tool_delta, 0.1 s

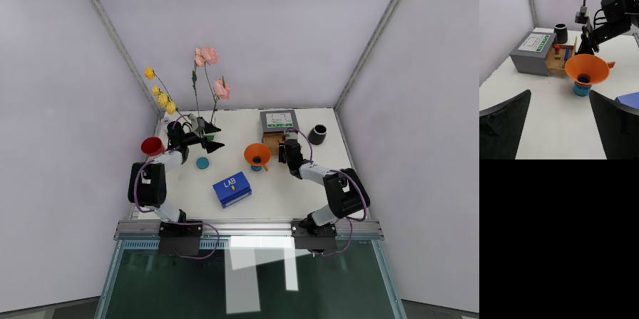R 206 894 543, -5 56 82, -100 0 -6, 34. L -117 733 544, 97 0 26, 26 1 -97, 86. Camera 962, -3 87 50, 100 3 0

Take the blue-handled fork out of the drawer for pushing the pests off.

R494504480499503503501 L500500500500500500501
